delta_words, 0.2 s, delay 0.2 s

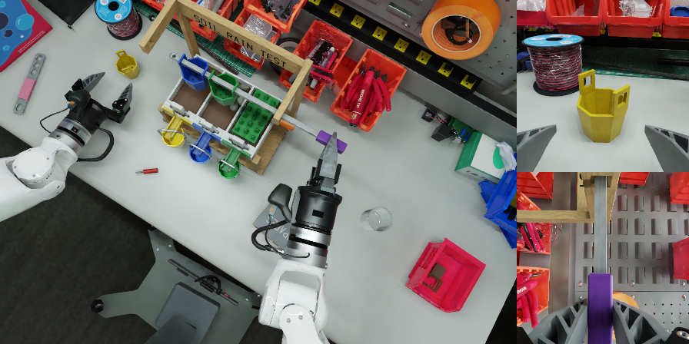R 137 631 163, 25 0 97, 0 -100 0, 18. L -358 879 387, 39 31 86, 91 0 -41, 71. Camera 921, 0 98 18, 100 0 0

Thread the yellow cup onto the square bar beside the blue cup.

R close 18 L right 19 down 15 away 43 tipaway 0 open 1
